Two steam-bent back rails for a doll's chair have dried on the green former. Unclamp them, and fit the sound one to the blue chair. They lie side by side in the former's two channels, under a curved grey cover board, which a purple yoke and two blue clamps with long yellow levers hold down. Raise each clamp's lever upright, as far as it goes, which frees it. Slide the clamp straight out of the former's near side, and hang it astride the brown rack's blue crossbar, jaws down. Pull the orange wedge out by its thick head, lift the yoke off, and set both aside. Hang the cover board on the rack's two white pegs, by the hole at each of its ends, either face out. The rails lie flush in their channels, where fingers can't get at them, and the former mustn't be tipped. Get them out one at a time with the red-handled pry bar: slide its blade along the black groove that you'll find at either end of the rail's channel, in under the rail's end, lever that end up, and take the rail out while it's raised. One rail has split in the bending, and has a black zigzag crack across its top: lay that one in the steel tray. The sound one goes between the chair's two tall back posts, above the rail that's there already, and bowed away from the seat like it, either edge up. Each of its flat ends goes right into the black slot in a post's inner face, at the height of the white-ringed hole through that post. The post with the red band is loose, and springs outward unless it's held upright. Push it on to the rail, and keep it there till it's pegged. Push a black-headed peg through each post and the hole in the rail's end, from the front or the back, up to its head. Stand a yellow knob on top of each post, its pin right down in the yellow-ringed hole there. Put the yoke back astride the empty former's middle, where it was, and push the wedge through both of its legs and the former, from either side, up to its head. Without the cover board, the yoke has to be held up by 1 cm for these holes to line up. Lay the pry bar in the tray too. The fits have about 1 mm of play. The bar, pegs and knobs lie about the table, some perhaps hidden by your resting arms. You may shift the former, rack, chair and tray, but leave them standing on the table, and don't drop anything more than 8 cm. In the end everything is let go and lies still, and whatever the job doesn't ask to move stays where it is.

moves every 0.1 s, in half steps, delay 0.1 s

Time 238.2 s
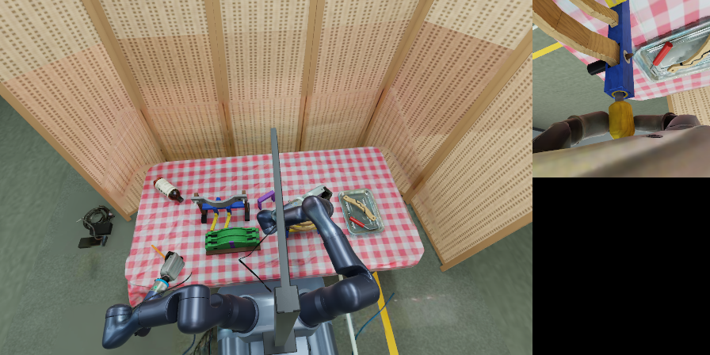C556 R555764386560576475538500592020e534700352 L380816347453579539565500576033e386725277

R498504498
R498504498
R498504498
R500502498
R500502498
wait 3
R500508498
R500514500
R500512500
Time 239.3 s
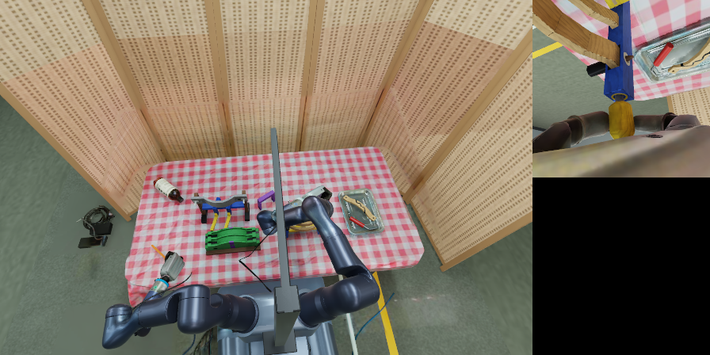C556 R555765386560576475538501593020e534700351 L380816347453579539565500576033e386725277

R502508502
R502510504e486498495
R502508504e484494494
R500508504
R498508502
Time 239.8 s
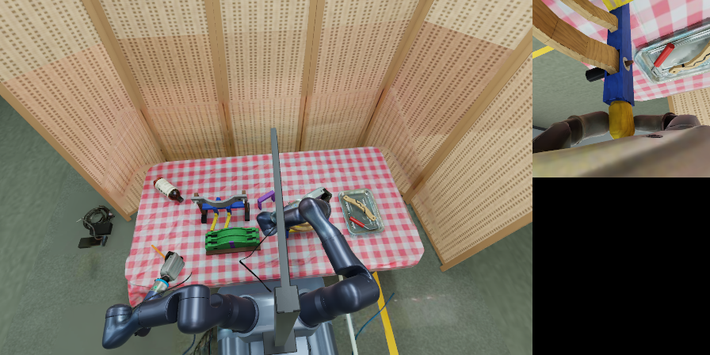C556 R555767386561575475538500592020e532700351 L380816347453579539565500576033e386725277

R498508502
R498508502
R498508502
R498508504
R498508502
R498508502
R498508504
R498508504
R498508502
R498508502
R498508504
R498508504500498502522
R498508502500498502522
R498508502500498502516
R504494504502500498505
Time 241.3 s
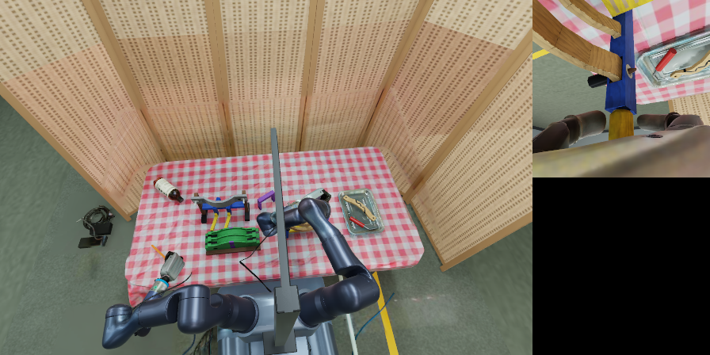C556 R555769385560576475538502593031e531701351 L380816347453579539565500576033e386725277

R504494504
R502496504
hold
R483482508
R466466515500498502500
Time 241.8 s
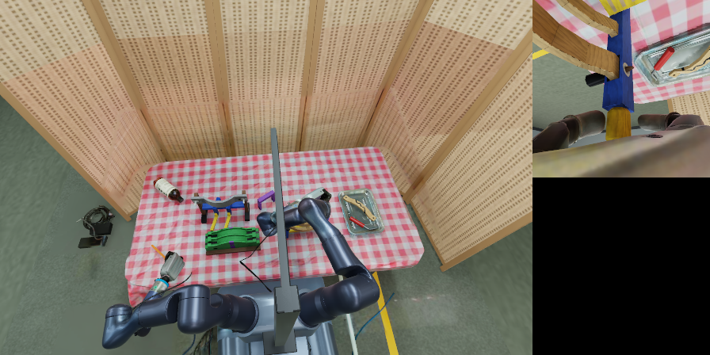C556 R555768386560576475538501593032e531700351 L380816347453579539564500576033e386725277

R448486521493486511500
R441514524486478519500
R439530528485474525505
R443528530485474527505
R445528531485474527500
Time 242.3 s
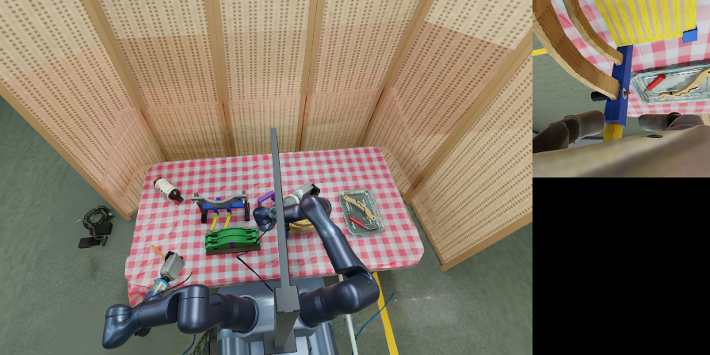C556 R542768392554581477522513597033e532695350 L380816347453579539564500576033e386725277

R442526532485474527500
R442524534485476529500
R442520536487478531500
R442518538489478531500
R440518538489478531500e551510511
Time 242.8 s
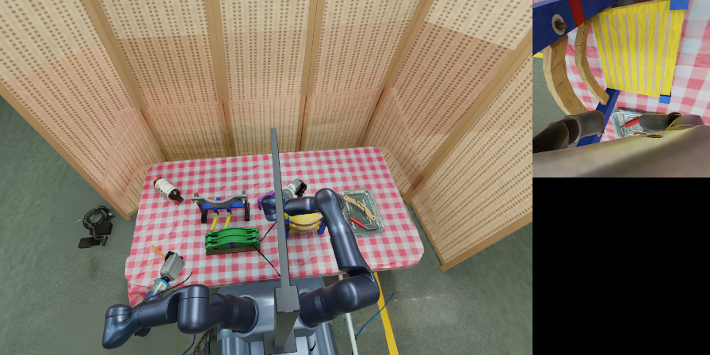C556 R528774400538589476496528596033e542691352 L380816347453579539564500576033e386725277

R442516540489480533500e551516509
R443516543490482535500
R443514543492484535500
R440516540492484537500
R439518542494484538500
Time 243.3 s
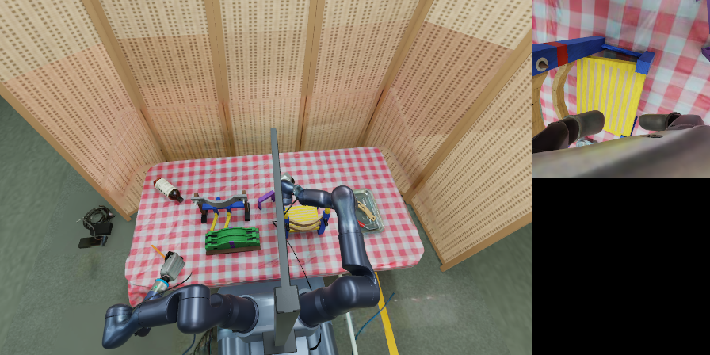C556 R514779411516595473471531590033e553695354 L380816347453579539564500576033e386725277

R441522542496486538500
R464516520498492524500
R464520520502492524500
R451528529503488530500
R468522523502492520500
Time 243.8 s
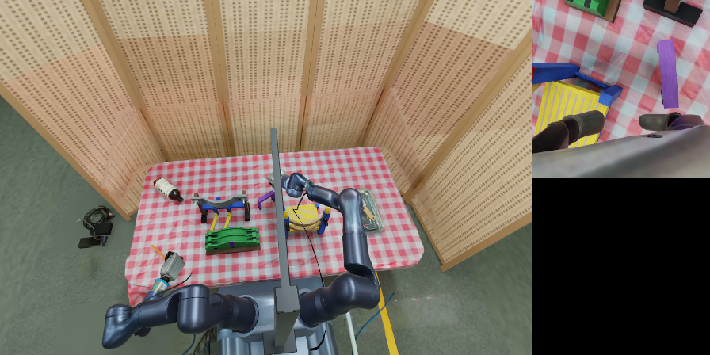C556 R502783420494596472454522586033e560702355 L380816347453579539564500576033e386725277

R473524513504494519500e512544497
R468528515508492521500e515552495
R474536516506492519500
R479524514505494515500
R481520508505496513500
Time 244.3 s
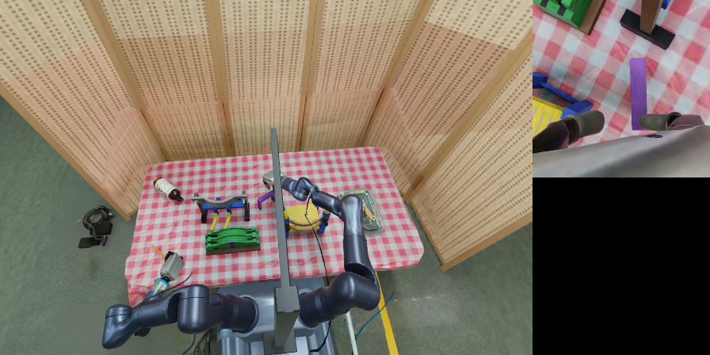C556 R496790424481595476446510583033e562713354 L380816347453579539564500576033e386725277

R485518505505498509500
R490516503503498506500
R492512503504496504500
R492512503504498504500
R492514503504498504500
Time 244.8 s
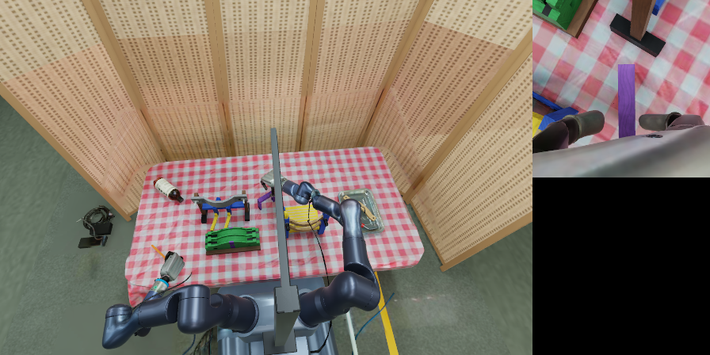C556 R493794426475594479443503582034e562719353 L380816347453579539564500576033e386725277

R492514503503498506500
R494510503
R496504500
hold
hold
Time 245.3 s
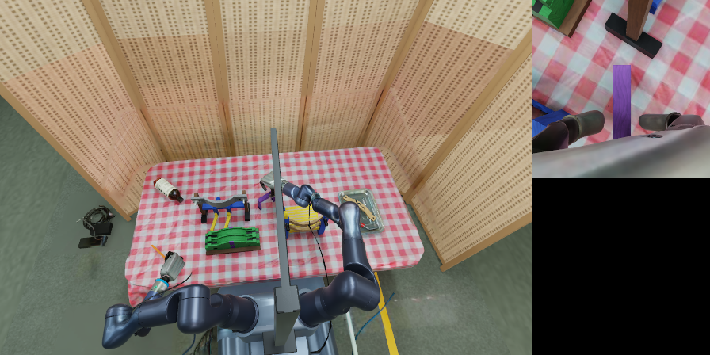C556 R492797426472594480442500582034e562722352 L380816347453579539564500576033e386725277

hold
hold
R494516497
R491528493
R491528491
R494520495
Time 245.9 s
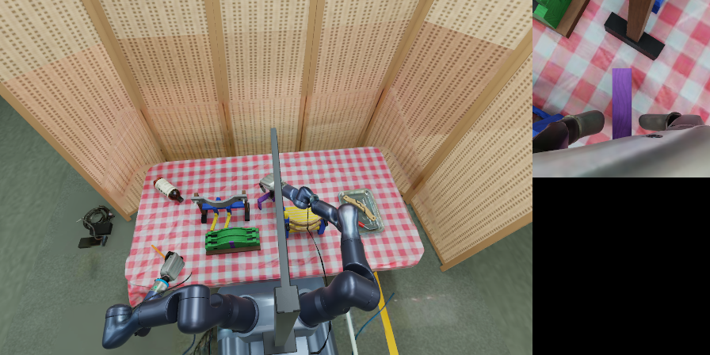C556 R491800425473594480442500582034e561725351 L380816347453579539564500576033e386725277

R496518498
R494516497
R494512497
R496506500502500500463
R496500500502500500463
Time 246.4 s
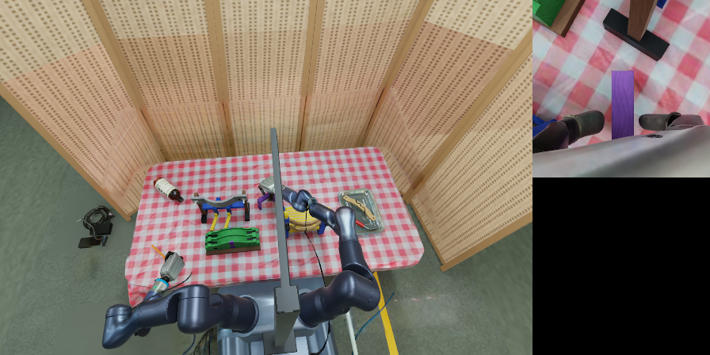C556 R490804425472594481442500582026e559728350 L380816347453579539564500576033e386725277

R500500500500500500486
R500500500500500500485
R500500500500500500485
R500490498
R500480498
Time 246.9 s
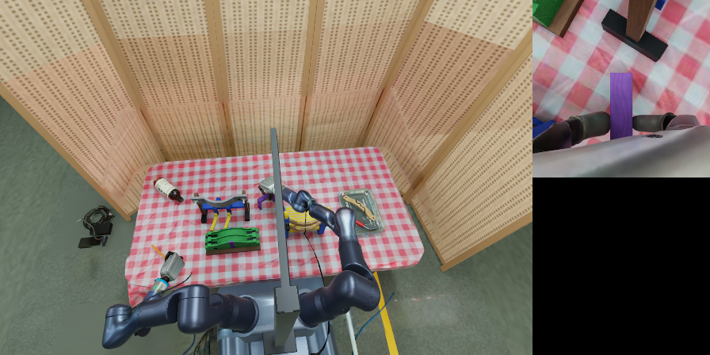C556 R489804425472594481442500582018e559729350 L380816347453579539564500576033e386725277

R502484504
R504494504
hold
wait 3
R496474476499492494490
R495452447495482487490
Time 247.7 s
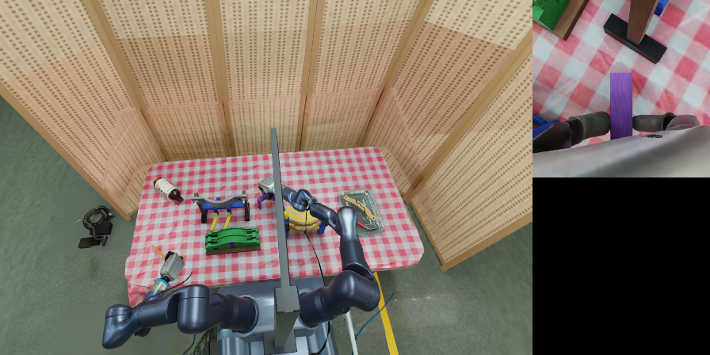C556 R489801423473594480442500581018e561726351 L380816347453579539564500576033e386725277

R494426435495476487490
R500414436495476489490
R492406435497472494490
R488406435494470495490
R475408431494468497490e515434495
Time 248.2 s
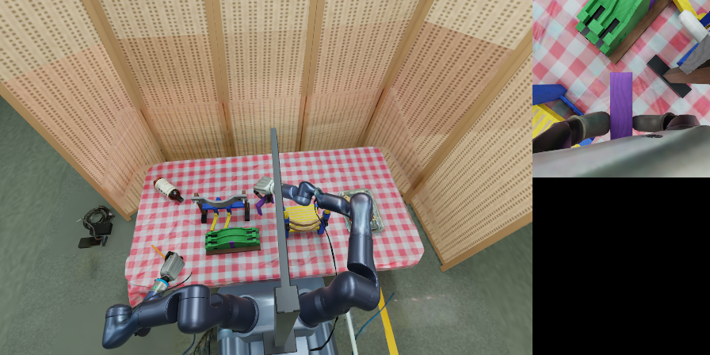C556 R488782407488596473424509565018e569707353 L380816347453579539564500576033e386725277

R463410428492466501490e513466495
R461438432492468503490
R460456442491472505490
R466472456494476503490
R458486456493474505490
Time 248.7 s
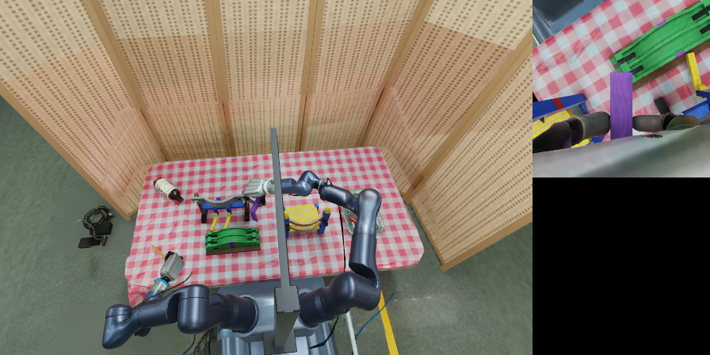C556 R479765393497595468409511540018e570699353 L380816347453579539564500576033e386725277

R449496451495470506490
R456500457496478504490
R453510465496478504490
R447522467497474506490
R444524458493474505490
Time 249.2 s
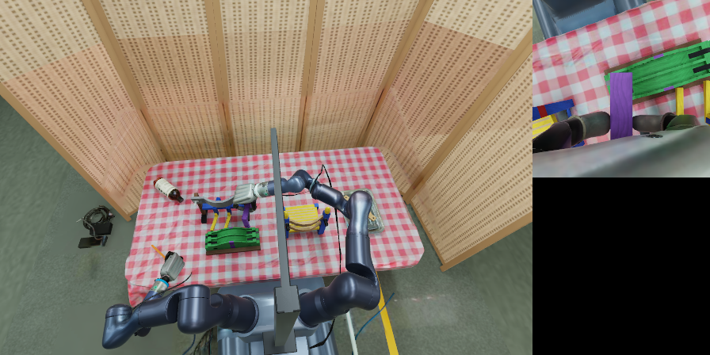C556 R469765384502594467402508518018e563706354 L380816347453579539564500576033e386725277

R447530465495476506490
R449534471497478506490
R453534469496482504490
R460526476496486504490
R476516481498490504490
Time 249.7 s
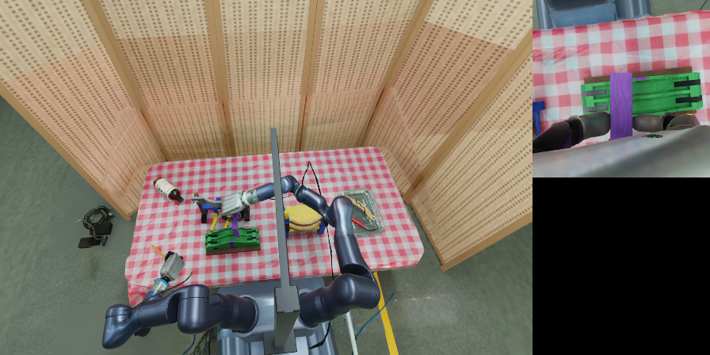C556 R457773378505594466400504499018e550715354 L380816347453579539564500576033e386725277

R481514484498492502490
R481514490498494502490
R481514490498494502490
R483512490498494502490
R485510490498494502490
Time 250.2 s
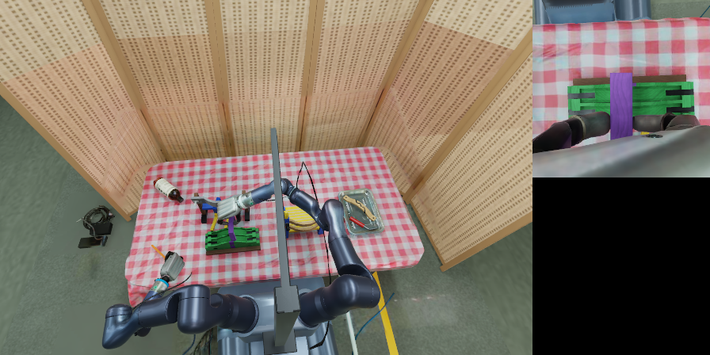C556 R452777376505594466400503493018e544719353 L380816347453579539564500576033e386725277

R487510489
R487508491500496502490
R487508493
R491506493500496502490
R494502495
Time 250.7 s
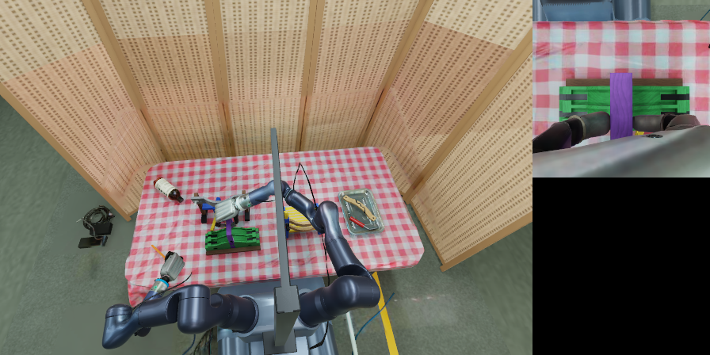C556 R450779375505594466401502490018e540720352 L380816347453579539564500576034e386725277

hold
R498498498
hold
hold
hold
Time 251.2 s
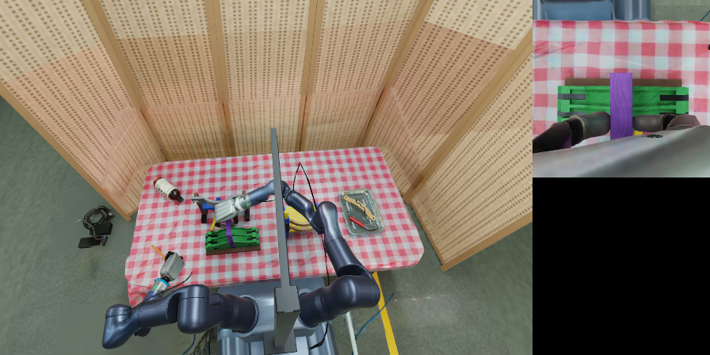C556 R449779375505594466401501489018e539720351 L380816347453579539564500576034e386725277

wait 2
R498508498498502500490
R500514498
R500520500
R502524502
R500532500
R500540498
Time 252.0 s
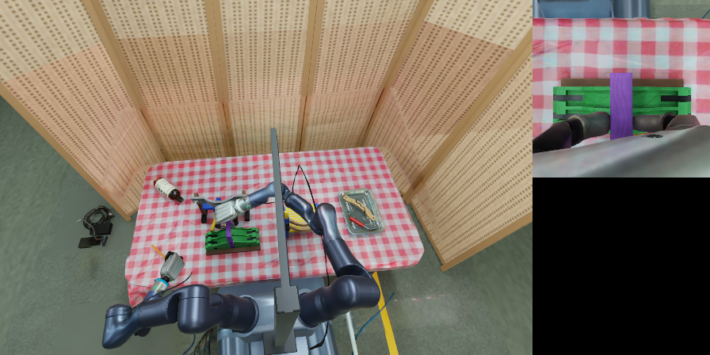C556 R449784374505594465401501489018e538722350 L380816347453579539564500576034e386725277

R502544498
R498536496
R498530496
R498516498
R498514498
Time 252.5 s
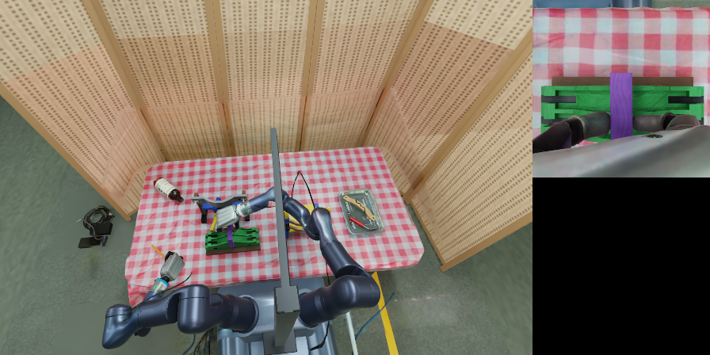C556 R449793375505594465401501490018e535726348 L380816347453579539564500576034e386725277

R498514498
R500516496
R500514498
R500514498
R498514498
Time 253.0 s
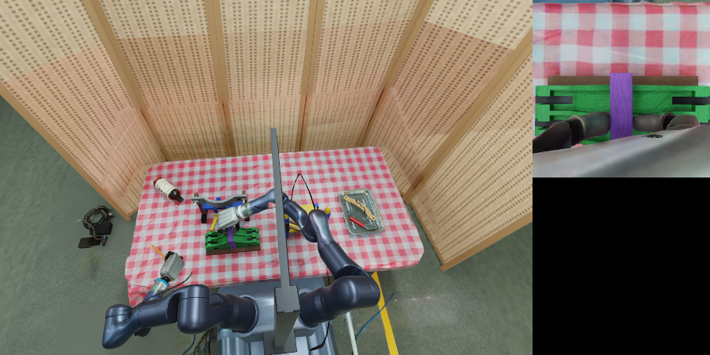C556 R450796375505594465401501490018e532727347 L380816347453579539564500576034e386725277

R498510498
R498504496
hold
hold
hold
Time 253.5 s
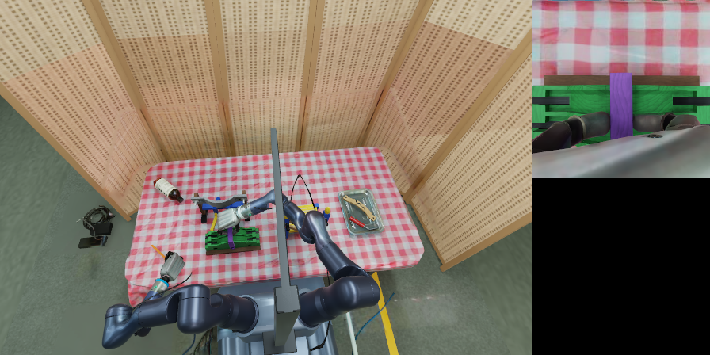C556 R449798375505594465401501490018e530727346 L380816347453579539564500576034e386725277

hold
L493514507500498500500
L487524513500496500500
L490522515
L493518513
L493514511
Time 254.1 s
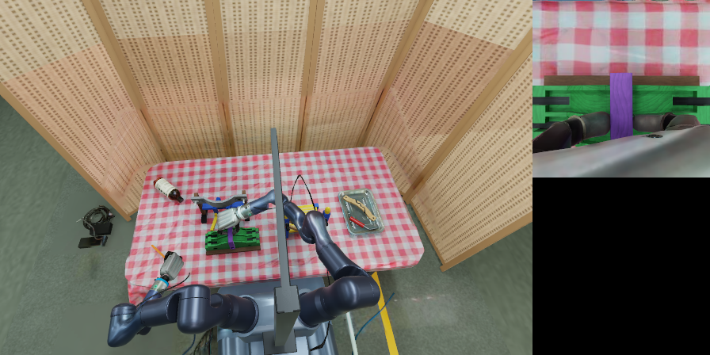C556 R449798374505594465401501490018e530727346 L378820348453579538563500578034e387729278

L497514510
L499512508
L502506504500500498465
L502502502500500498465
L502500500500500500487
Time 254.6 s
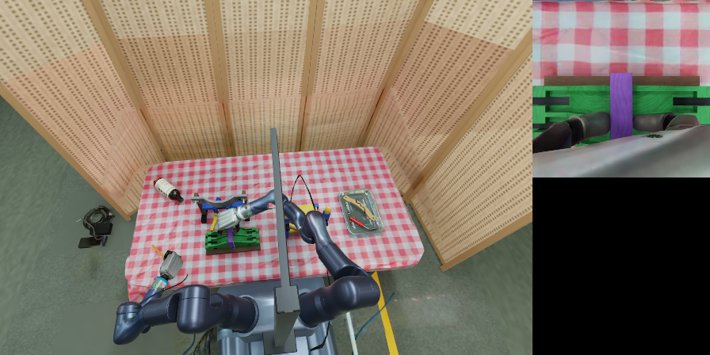C556 R449798374505594465401501490018e530727346 L376822350453579538563500578017e389732280

L502500500500500500487
L502500500500500500487
L500490500
L500480500
L498484500
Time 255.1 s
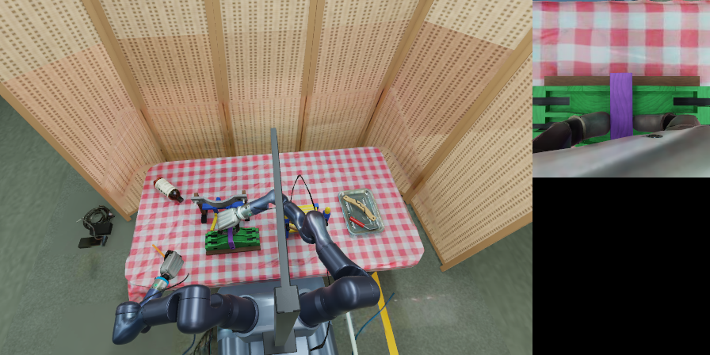C556 R449798374505594465401501490018e530727346 L377821350453579538563500578017e389731280

L496494500
hold
hold
L527492493504504500490
L554482485508508501490
L545486488506506499490
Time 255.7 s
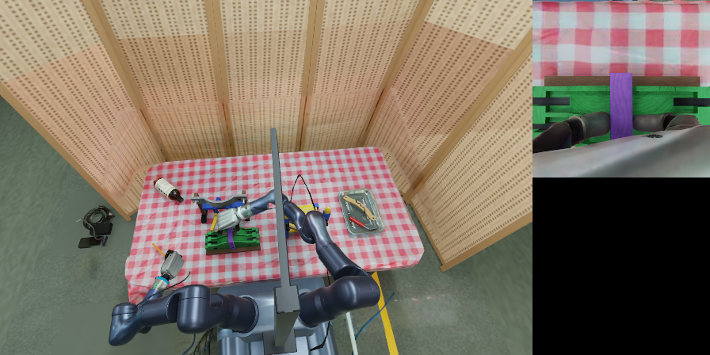C556 R449798374505594465401501490018e530727346 L380818349453578541564499577017e388729278

L542488486506506499490
L554484483508508501490
L570484479508512499490
L571486477508512499490
L571488475508512501490
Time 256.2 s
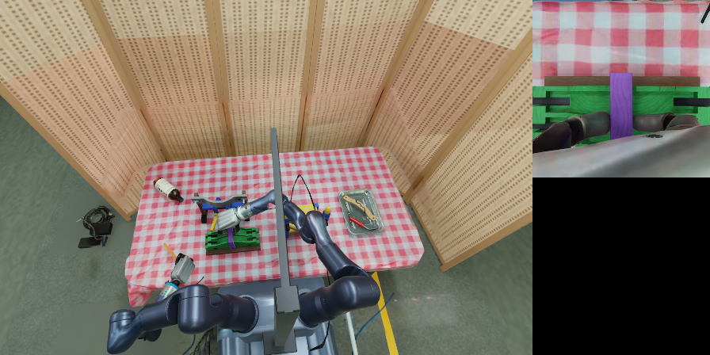C556 R449798374505594465401501490018e530727346 L394814345456575550570494571017e388729274

L573492473506512499490
L571494471506514499490
L571496471506516501490
L573496471506516501490e513510473
L571500469504516502490e513510473
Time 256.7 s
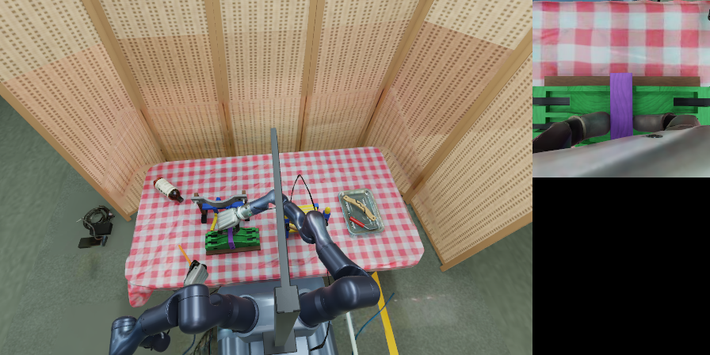C556 R449798374505594465401501490018e530727346 L411812339461570559579492561017e390731269

L569502469504516502490
L569504469502518502490
L571506469502520502490
L571508469500522502490
L571508471498522502490
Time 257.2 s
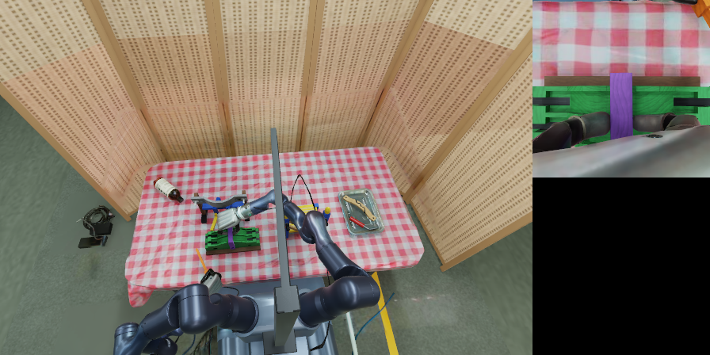C556 R449798374505594465401501490018e530727346 L428813331469567567587493548017e392733266

L571508475496526504490
L570508481494528503490
L556506485494524501490
L545502492492522501490
L540500498492520501490
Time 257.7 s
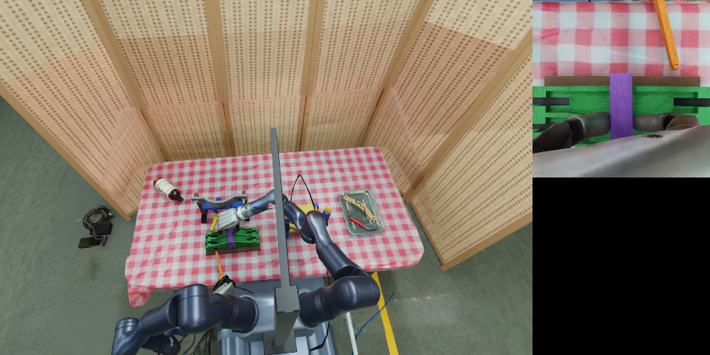C556 R449798374505594465401501490018e530727346 L443815326481570569596497529017e391732270

L534498501492518501490
L528500499494514501490
L518500500496510502490e495492510
L514500499496508500490
L512496505496508500490
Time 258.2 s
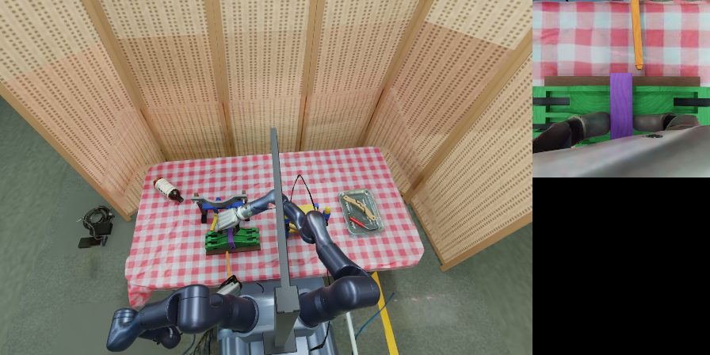C556 R449798374505594465401501490018e530727346 L450815326489574567598499518017e388729276

L514496505496508500490
L514496505498508500490
L512498505496506502490
L514496505496506500490
L508498503
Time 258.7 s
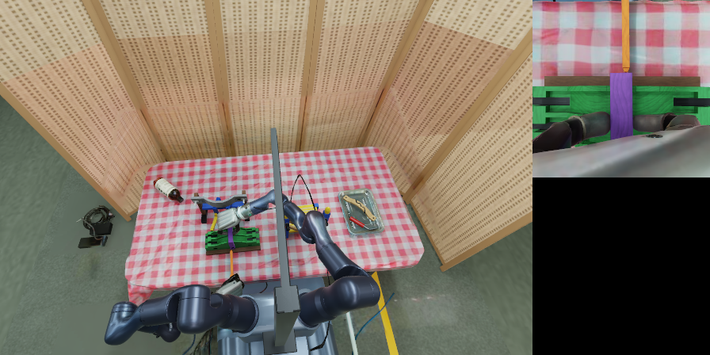C556 R449798374505594465401501490018e530727346 L453814327492576565599500512017e387728279

hold
hold
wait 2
L502500504
L501500510
L500500518
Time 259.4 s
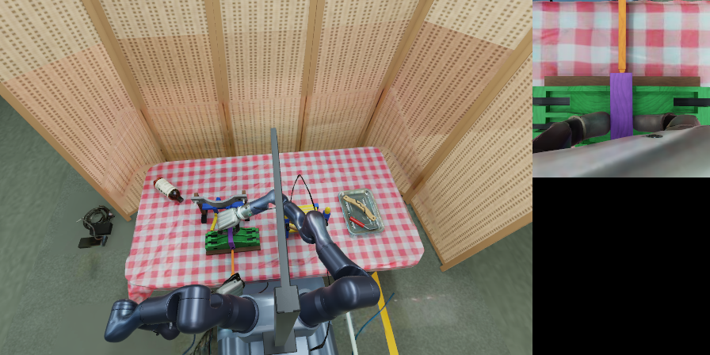C556 R449798374505594465401501490018e530727346 L454814328494576564599499511017e387727281

L498500522500500502490
L498500522
L498500520
L498500516
L496498516
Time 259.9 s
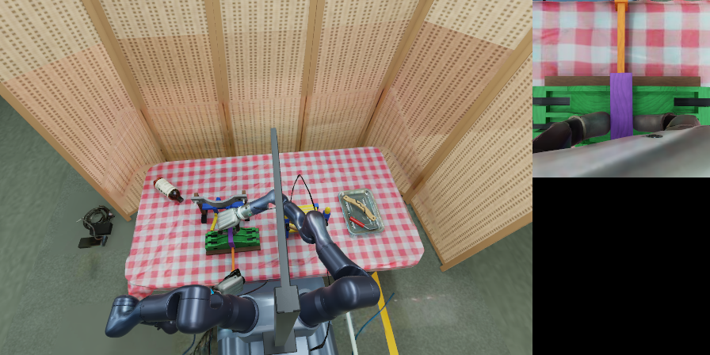C556 R449798374505594465401501489018e530727346 L454814332493577564599500511017e386727284

L496498516
L496500516
L497502512
L499500508
hold
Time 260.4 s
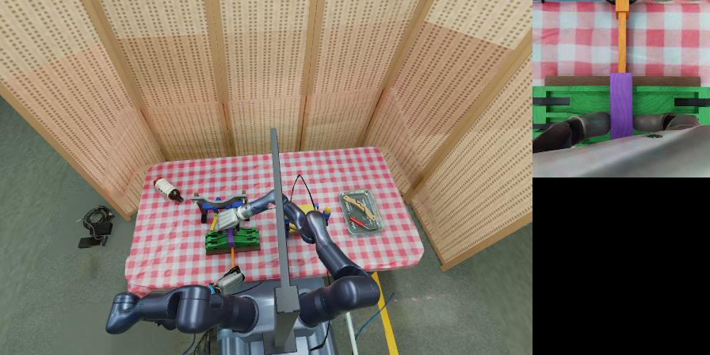C556 R449798374505594465401501489018e530727346 L453814335493576564599500511017e386727286

hold
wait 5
L498500520
L496500538
L493500550
L495502548
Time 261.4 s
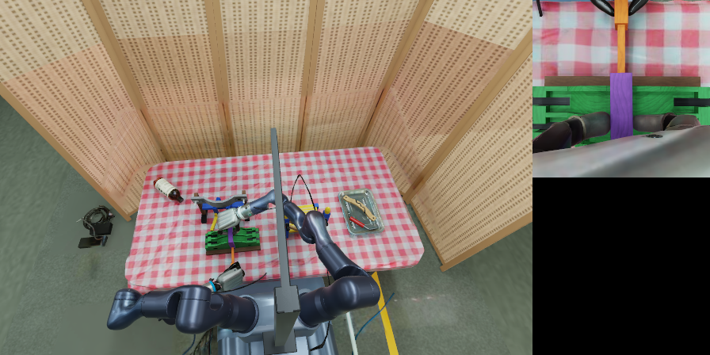C556 R449798374505594465401501489018e530727346 L453813340493577564599500511017e387727289

L495502548
L495502546
L497500530
L500500524
L498502524
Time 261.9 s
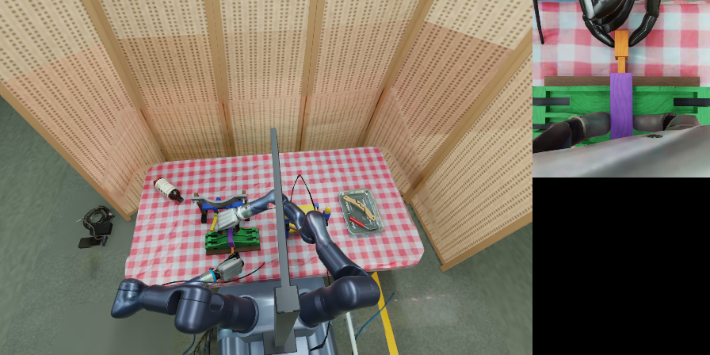C556 R449798374505594465401501490018e530727346 L452814350493576564599500511017e388727296

L497500526
L499500514
R500500500500500500525 L501500512
R500500500500500500525 L501500512
R500500500500500500517 L501500514
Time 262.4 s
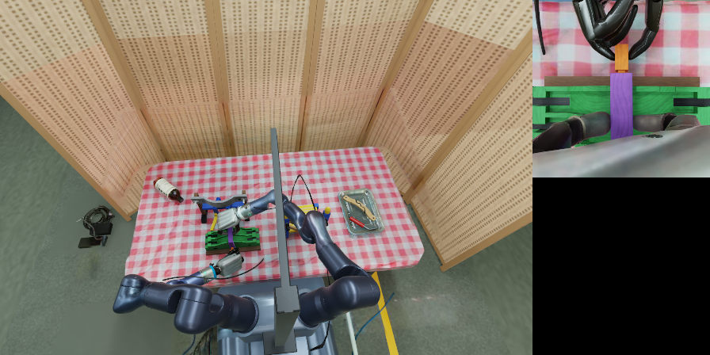C556 R449798374505593465401501489025e530727346 L451814355493576564599500511017e388726298

R501500506502502500506 L499502514
R501500506 L499500514
R505502509e496496500 L499500514
R502502504e494494499 L499500508
hold
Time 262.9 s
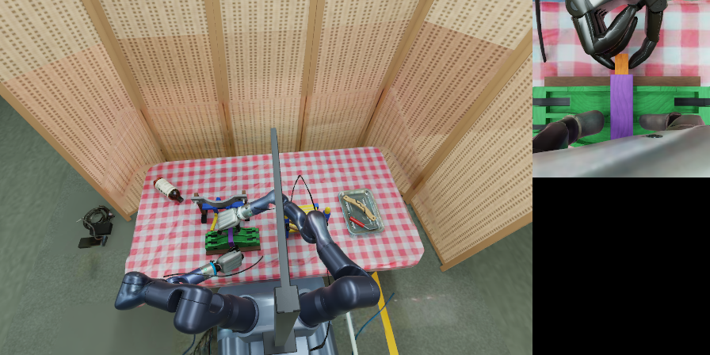C556 R449798374505593465401501490034e531728346 L451814358493577564599500511017e389727300

hold
hold
hold
hold
hold
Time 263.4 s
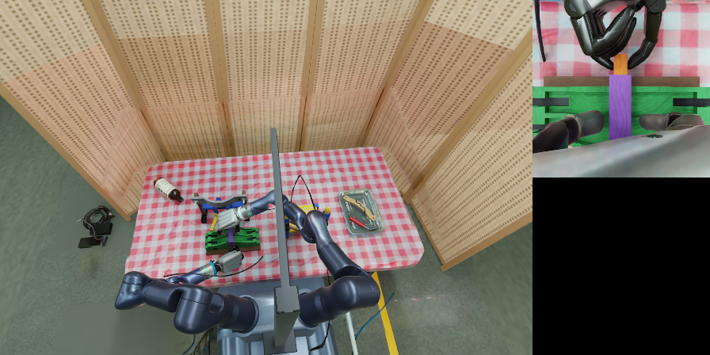C556 R449798374505594465401501490034e531727346 L451814358493577564599500511017e389727301

hold
R501478508 L500500502500500500521
R501458514 L500500502500500500521
R515442510500496500500 L500500502500500500517
R532440497500494500500e564484526 L500500500500500500505
